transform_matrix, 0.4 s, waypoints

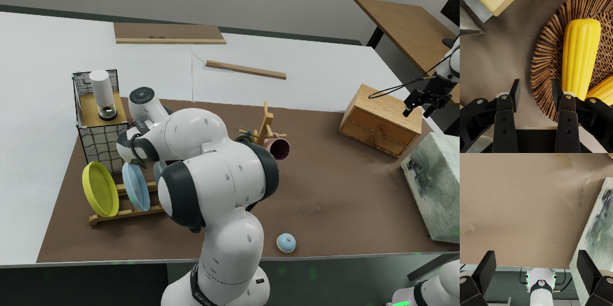R 512 -344 368, -4 2 -100, 5 -100 -2, 87. L 560 548 76, 24 -10 -97, 89 -37 26, 43. Camera -212 522 966, 64 -21 -74, -11 -98 18
right matrix: 0.998 0.048 -0.042 0.512 0.049 -0.999 0.019 -0.344 -0.041 -0.021 -0.999 0.368; gripper: 0.087
left matrix: 0.379 0.894 0.240 0.560 0.925 -0.366 -0.098 0.548 0.000 0.259 -0.966 0.076; gripper: 0.043

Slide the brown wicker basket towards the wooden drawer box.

left matrix: 0.390 0.888 0.243 0.572 0.921 -0.377 -0.100 0.541 0.002 0.263 -0.965 0.037
